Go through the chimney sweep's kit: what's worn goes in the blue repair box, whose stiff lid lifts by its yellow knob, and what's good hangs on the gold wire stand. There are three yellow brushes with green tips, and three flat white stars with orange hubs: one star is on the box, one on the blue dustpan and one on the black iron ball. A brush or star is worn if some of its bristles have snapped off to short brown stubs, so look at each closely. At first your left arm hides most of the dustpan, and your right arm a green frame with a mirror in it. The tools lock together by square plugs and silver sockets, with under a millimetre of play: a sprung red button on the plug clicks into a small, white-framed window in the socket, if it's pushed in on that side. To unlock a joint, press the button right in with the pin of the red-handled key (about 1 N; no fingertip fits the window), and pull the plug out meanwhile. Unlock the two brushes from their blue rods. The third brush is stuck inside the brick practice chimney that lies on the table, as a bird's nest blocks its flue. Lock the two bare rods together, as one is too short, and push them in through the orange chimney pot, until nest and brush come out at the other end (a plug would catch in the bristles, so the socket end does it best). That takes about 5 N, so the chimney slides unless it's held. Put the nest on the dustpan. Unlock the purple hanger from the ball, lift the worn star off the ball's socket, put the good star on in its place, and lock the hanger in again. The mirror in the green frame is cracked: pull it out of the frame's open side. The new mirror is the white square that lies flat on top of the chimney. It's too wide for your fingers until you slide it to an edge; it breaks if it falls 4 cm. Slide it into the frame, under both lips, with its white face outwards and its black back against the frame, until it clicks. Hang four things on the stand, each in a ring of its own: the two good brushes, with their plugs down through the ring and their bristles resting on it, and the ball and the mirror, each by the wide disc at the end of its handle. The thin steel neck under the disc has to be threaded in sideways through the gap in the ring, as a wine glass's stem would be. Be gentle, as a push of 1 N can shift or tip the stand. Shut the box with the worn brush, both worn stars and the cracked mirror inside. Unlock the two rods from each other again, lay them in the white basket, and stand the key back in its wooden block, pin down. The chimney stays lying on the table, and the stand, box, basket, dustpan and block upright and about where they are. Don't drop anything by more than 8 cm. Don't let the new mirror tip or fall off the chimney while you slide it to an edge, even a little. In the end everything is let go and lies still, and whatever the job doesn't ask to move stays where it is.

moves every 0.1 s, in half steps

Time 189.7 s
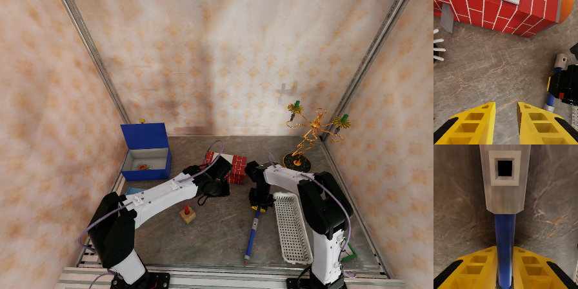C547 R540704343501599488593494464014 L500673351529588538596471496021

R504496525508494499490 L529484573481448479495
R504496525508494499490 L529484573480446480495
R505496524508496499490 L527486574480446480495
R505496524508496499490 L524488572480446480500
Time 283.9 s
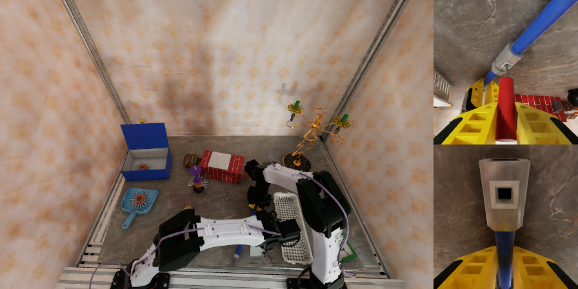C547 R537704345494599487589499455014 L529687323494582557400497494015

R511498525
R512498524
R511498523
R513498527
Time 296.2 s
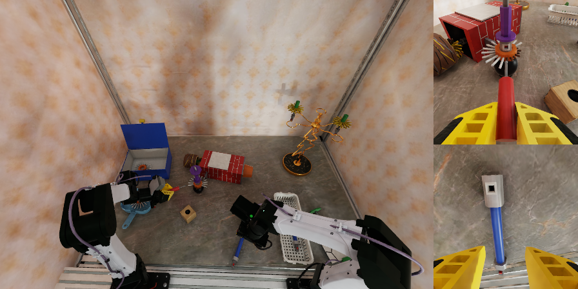C547 R523691309488599507588514455040 L445686357585538536539499408015

R479502522509500504500
R483498517506500505500
R487496511505500504500
R491494506
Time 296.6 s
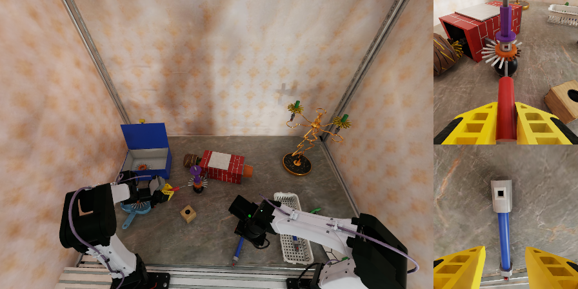C547 R521692311487599510588516456040 L445686357585538536539499408015

R495494504
R496496502
hold
hold
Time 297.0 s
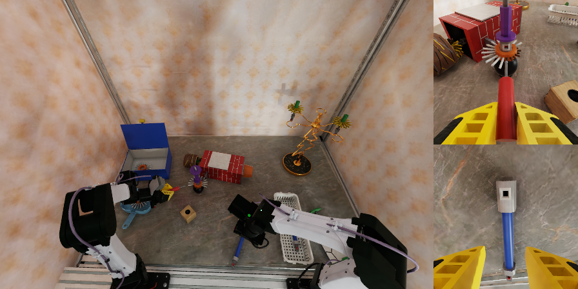C547 R520691312487598511588517456040 L445686357585538536539499408015

hold
R495520494495496494500
R489534492489494487500
R487544488487492483500
R488540489488492486500
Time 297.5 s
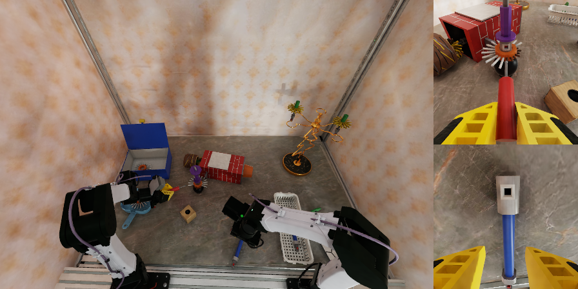C547 R518697311493600506590509457040 L445686357585538536539499408015

R494524491493494492500
R498518493495496494500
R501516496495496494500
R501520496495496494500
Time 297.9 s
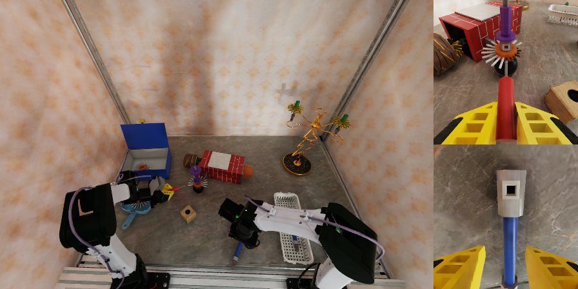C547 R517700311496600504591505458040 L445686357585538536539499408015

R504520495493496492500
R505520494493498492500
R504520495493498492500
R505516494495498494500
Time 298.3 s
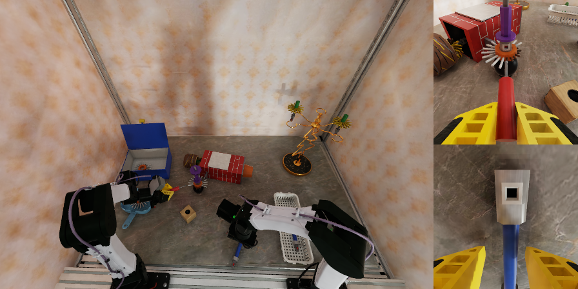C547 R517703311499600502591501458040 L445686357585538536539499408015

R505510494495496496500
R505504494
R505502494
R505502494
R505502494
R505502494
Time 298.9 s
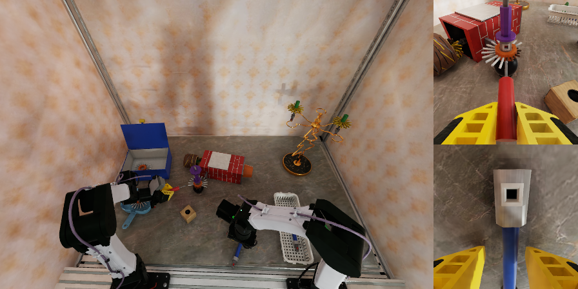C547 R517704311500600501591501459040 L445686357585538536539499408015

R505502494
R505502494
R505502494
R505502494
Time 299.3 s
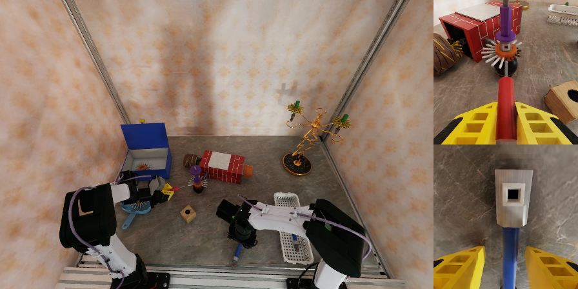C547 R517704311500600501592501460040 L445686357585538536539499408015

R504502495
R504502495
R504502495
R504502495
R505502496
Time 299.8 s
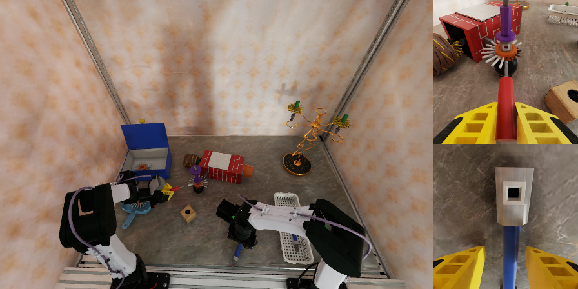C547 R517704310499600501592501460040 L445686357585538536539499408015

R505502496
R505502496
R505502496
R505502496
R505502496
R505502496
R505502496
R504502498
R504502498
R504502498
hold
R503500500501502498466
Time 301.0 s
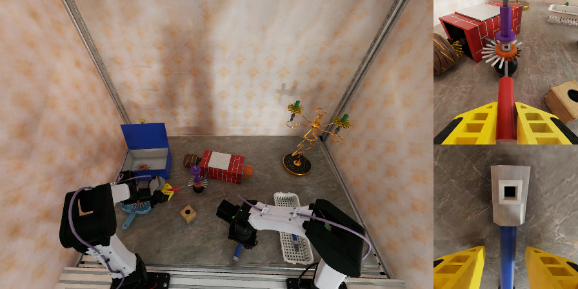C547 R517704310500600500592500460031 L445686357585538536539499408015

R502500501501502498466
R500500500500502500485
R499500502500500500494
R499500502500500500494
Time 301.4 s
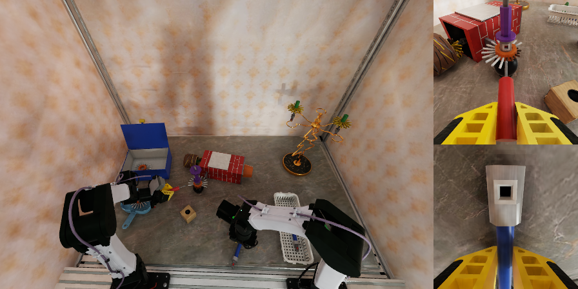C547 R518704310501600500592499460013 L445686357585538536539499408015

R499500502500500500494
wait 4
R499462502
R499426502
R523416512502496504490
R543416526506490512490
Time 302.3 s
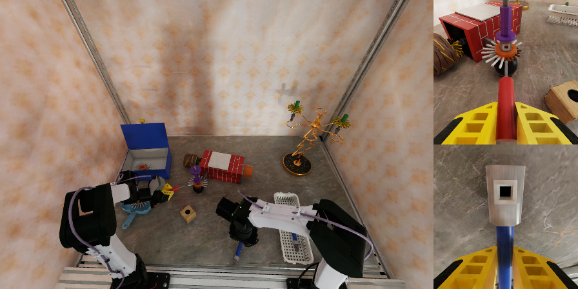C547 R519698310502600498592497460013 L445686357585538536539499408015

R566424531507486515490
R579436531507482515490
R581450525503476512490
R578454522504472515490
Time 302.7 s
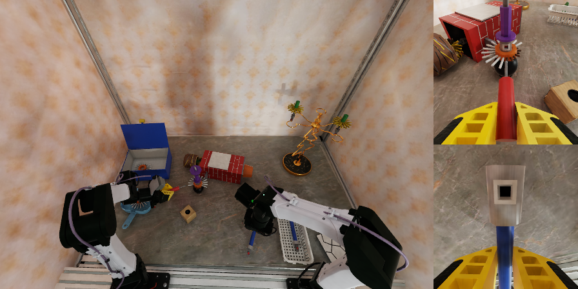C547 R532690317497600501593503463013 L445686357585538536539499408015

R553464516503474512490
R553468516505472514490
R559472518505472516490
R571470525507472518490
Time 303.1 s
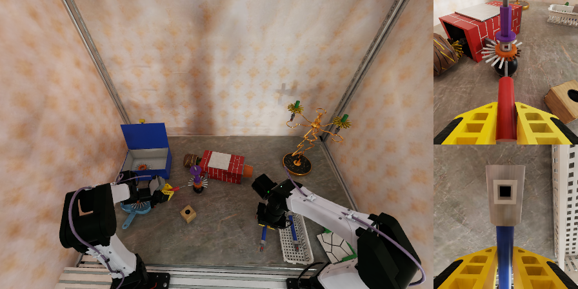C547 R543687320493600500595507469013 L445686357585538536539499408015

R553470519508476516490
R546478519510472517490
R552488521510470517490
R569492528509470519490
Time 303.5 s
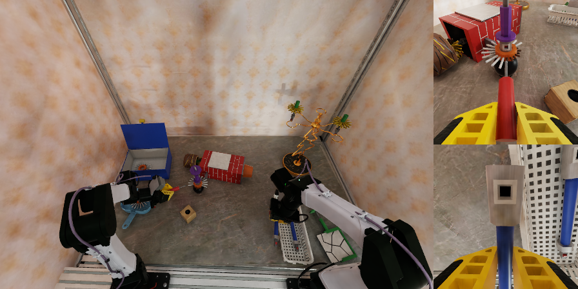C547 R554686324487599499596512475013 L445686357585538536539499408015

R552488523511474515490
R545492523513470517490
R548500525511468518490
R558504530511470518490
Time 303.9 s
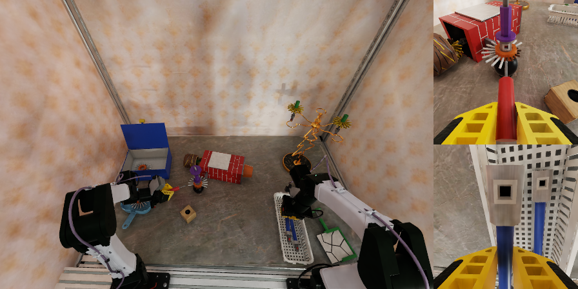C547 R565687328482598500597518482013 L445686357585538536539499408015

R538526525509474514490
R506534522512476511490
R487536521513482509490
R485534524517488507490
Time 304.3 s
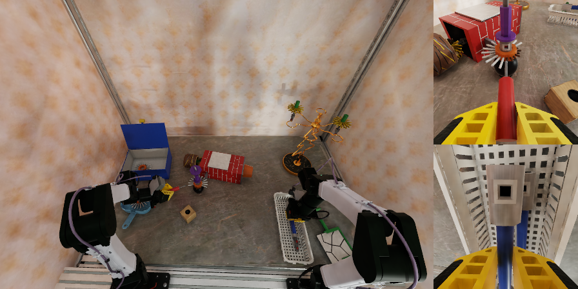C547 R570693327479598495597520488013 L445686357585538536539499408015

R485528531520492507490
R485522534520492507490
R485518534518494506490
R485516534518494506490
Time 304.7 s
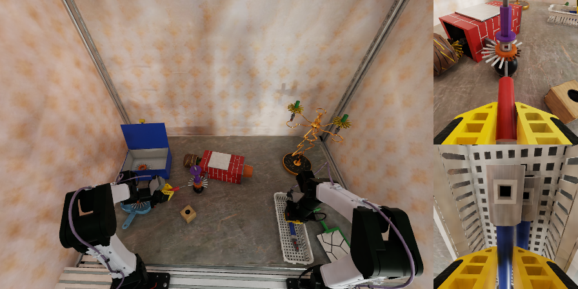C547 R569697327478598496597521490013 L445686357585538536539499408015

R486514529518494506490
R487516525515496506490
R488518523514496505490
R491512523512498504490
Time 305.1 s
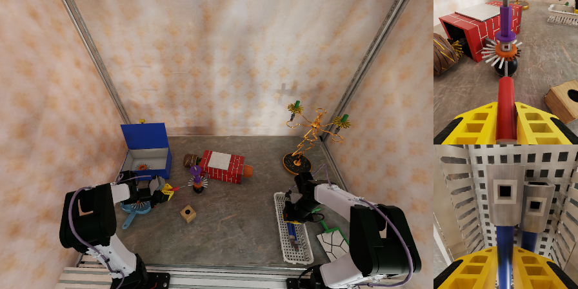C547 R568700328477597497597522491013 L445686357585538536539499408015

R492506521512498504490
R492498524515498503490
R492496524515498503490
R492496524515498503490
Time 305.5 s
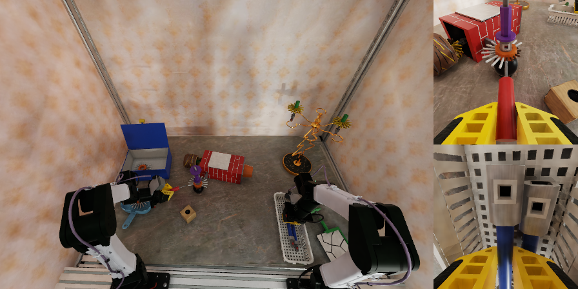C547 R568701328477597496597522491013 L445686357585538536539499408015

R492496524515498503490
R493496522513498502490
R494494518510498503490
R495494511508498503490
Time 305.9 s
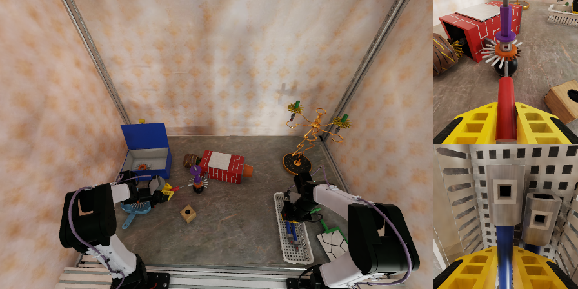C547 R568701330477597500597523492013 L445686357585538536539499408015

R495494506
R498494503
R499494502
R500496500
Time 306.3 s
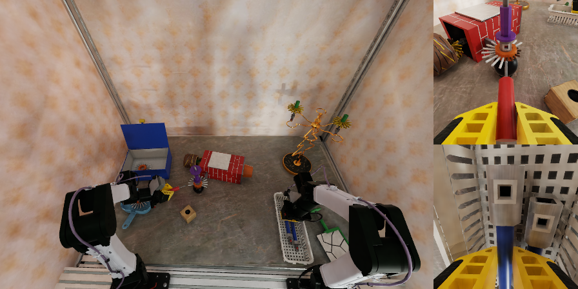C547 R567701331476597502597524493013 L445686357585538536539499408015

hold
hold
hold
hold
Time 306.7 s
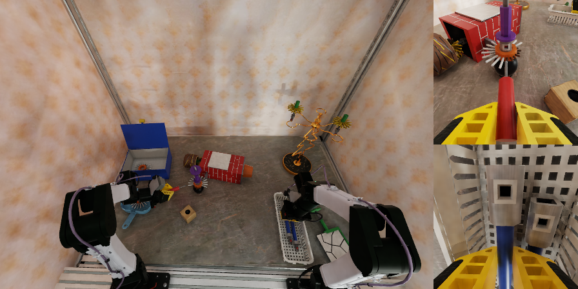C547 R567700331476597502597524494013 L445686357585538536539499408015

R501500498498500499514
R501500498498500499510
R501500498498500499508
hold
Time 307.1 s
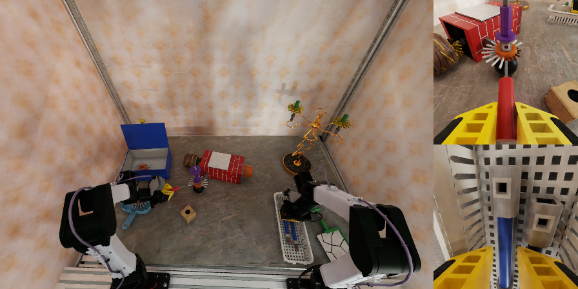C547 R567700331476597502597524494023 L445686357585538536539499408015

hold
hold
R511454498
R522410497
R508394506509498501500
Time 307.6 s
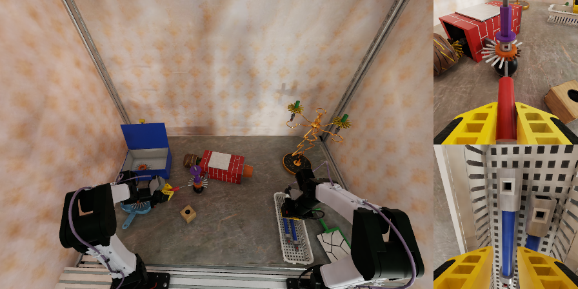C547 R568693332476597504597524495023 L445686357585538536539499408015

R490402507515494503500
R456446500519488509505
R431474507523484512505
R440488511519488511500
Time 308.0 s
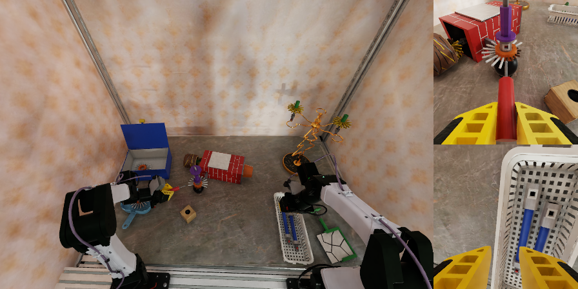C547 R562683333472595513596527506028 L445686357585538536539499408015

R438494524526492512500
R432494539535494513500
R440494538533496512500
R434486546538496515507
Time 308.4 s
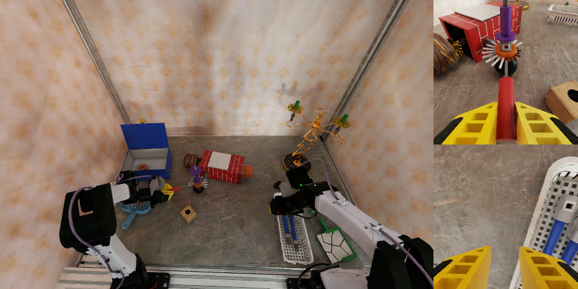C547 R552683333467592521594530517029 L445686357585538536539499408015

R430482555544496517507
R441486551538498515500
R432482552541494515500
R428476561547496517500
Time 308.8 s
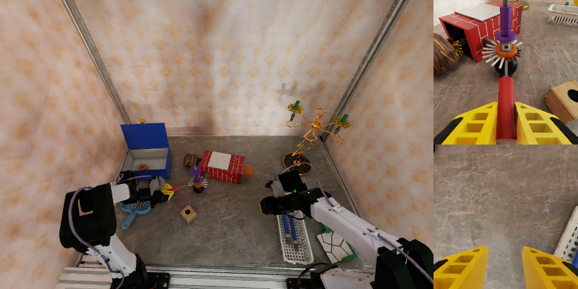C547 R542683336460586532590532528034 L445686357585538536539499408015

R438478554541496515500
R435474559545496516507
R430468565550498517507
R442474559544500515500
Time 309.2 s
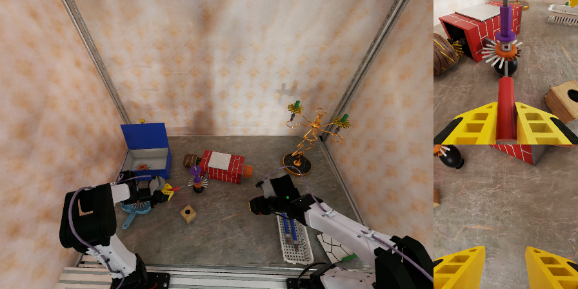C547 R531682339451577541585533541040 L445686357585538536539499408015

R435474559545498516500
R430478565548498515500
R442482559541500512500
R433476558545498516508
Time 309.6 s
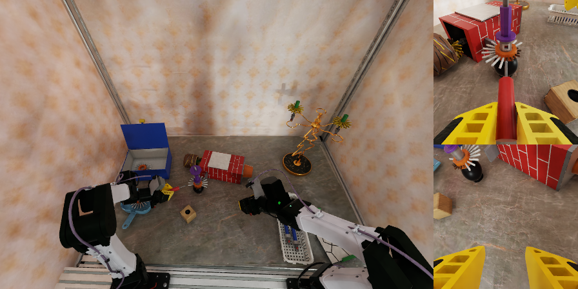C547 R522682343444568548581530551042 L445686357585538536539499408015

R428468564550498519508
R442470556544498517500
R434468556547496517500
R429460560553494519500
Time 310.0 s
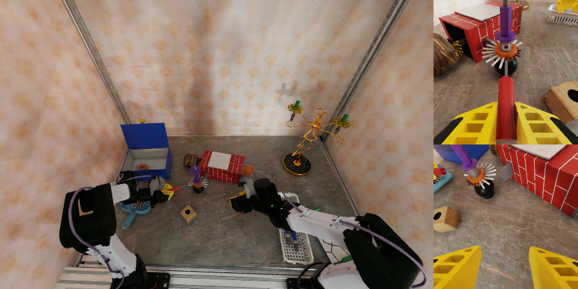C547 R512681347438557554576526559048 L445686357585538536539499408015

R437464553547496517500
R431462551550494519507
R426448557556494521507
R437448553550496519500
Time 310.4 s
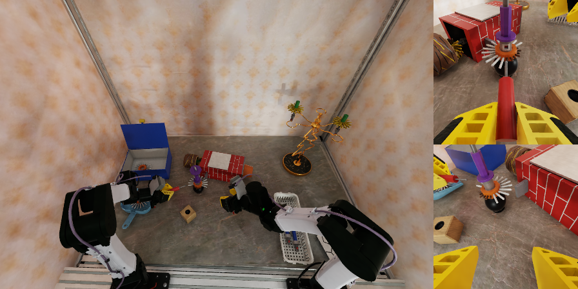C547 R502684350432546556570520569054 L445686357585538536539499408015

R434442553551496522500
R433428558553496526500
R429430557553496526500
R448438544543498522500
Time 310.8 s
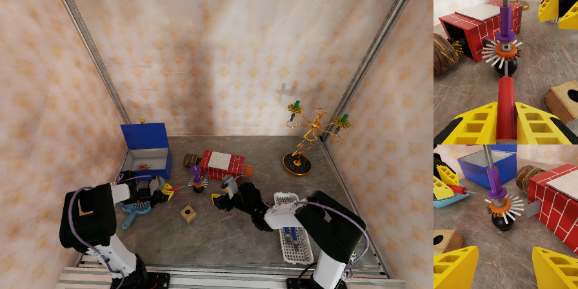C547 R493682354426534558565512575054 L445686357585538536539499408015

R457440538539500521507
R463442537536500519507
R461448536533500519500
R466456530530500517500
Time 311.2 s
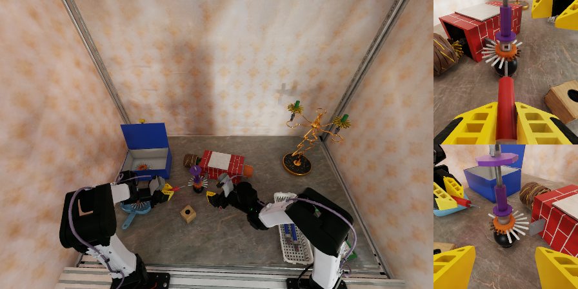C547 R488679357423525559562507578060 L445686357585538536539499408015

R471460526528500516500
R472460524525500516500
R472460524525500516500
R471462523525500516500
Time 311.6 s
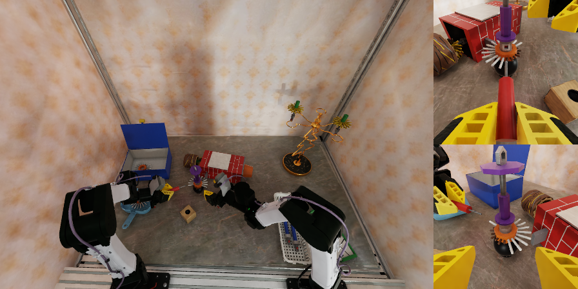C547 R485679358422520559561504579060 L445686357585538536539499408015

R476464520524500515500
R483466517519502514500
R488466516518502513500
R490466517515502513500
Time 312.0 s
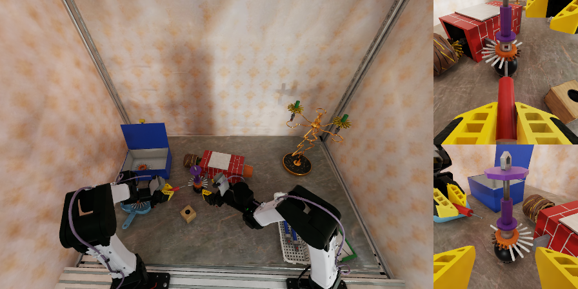C547 R484678359421518559560502580060 L445686357585538536539499408015

R491470516513502512500
R491472516513504512500
R495474514512504511500
R496476509510502510500
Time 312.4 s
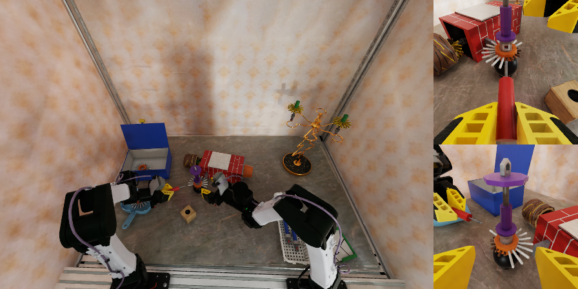C547 R483677360421514559560501580060 L445686357585538536539499408015

R498478506509502509500
R499482504506502505500
R502492504
hold
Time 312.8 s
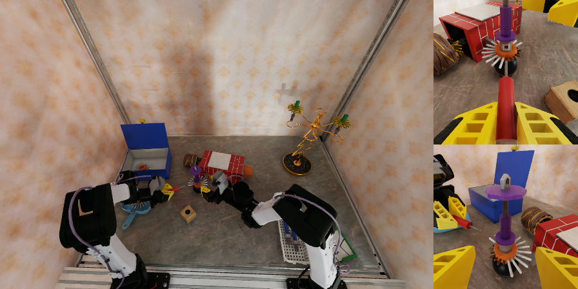C547 R482674360421510560560500580060 L445686357585538536539499408015

hold
hold
hold
R493504510498486499500 L515502503499496502490
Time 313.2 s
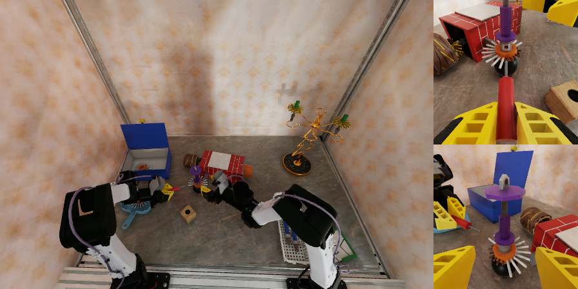C547 R482674361421509560561500579060 L445687357585538536539498408015

R485506517498472499500 L530504507499492502490
R479510519498458499500 L542506511499486502490
R480522517495452496500 L546502519500484503490
R475532507493446492500 L526496526503484502490
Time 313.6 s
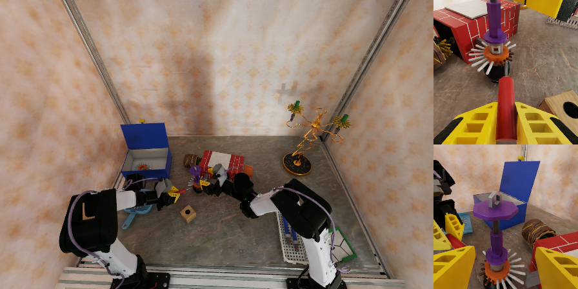C547 R480671367413504550550498587060 L453689356585539537542495409015

R471538499490440490500 L505492531505486504490
R466540492487452491500 L493490527508488503490
R467544488485466489500 L494494518505492504490
R469546482485476489500 L493496512505494504490
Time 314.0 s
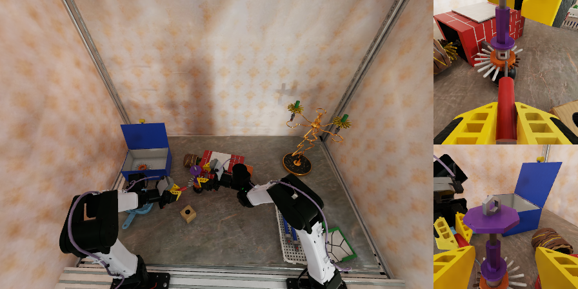C547 R475672371406504534534497594060 L453688358583539540545496411015

R473544486485484489500 L496498509505496504490
R475542487487488491500 L495498506
R476538485487490491500 L498498503
R477538488487490491500
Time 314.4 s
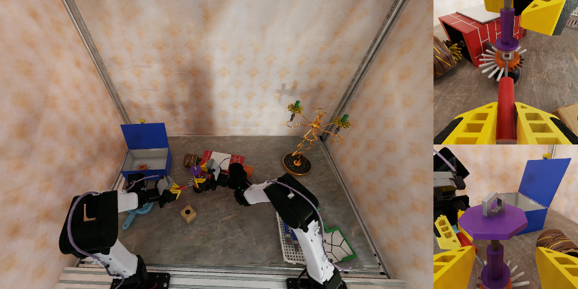C547 R472673371405504531531497595060 L452687359582539542546498411015

R480538490487492491500
R482538494487494491500
R487538491487494491500
R493536490487494491500
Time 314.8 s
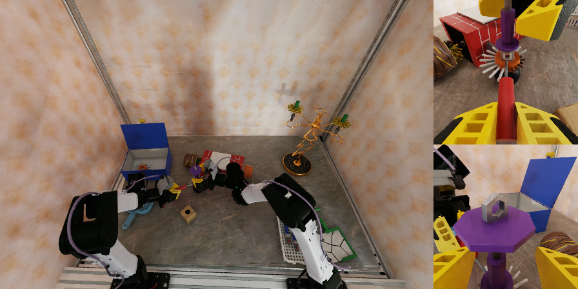C547 R469673371405505530530497595060 L452687359582539542547499412015

R495534489486494492500
R497534490488494493500
R497534490488494493500
R497532490489496492500
R497528490489496492500
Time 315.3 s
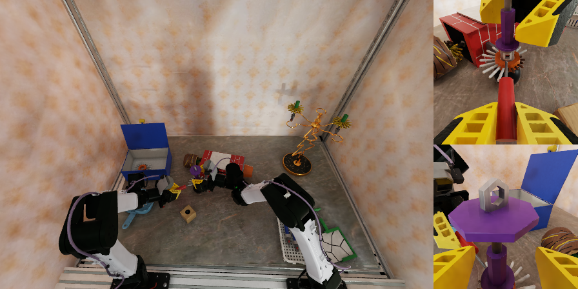C547 R469676371405507530530499595060 L452687359582539542547499412015

R499518492491496496500
R499510492494496498500
R499504494
R500502497
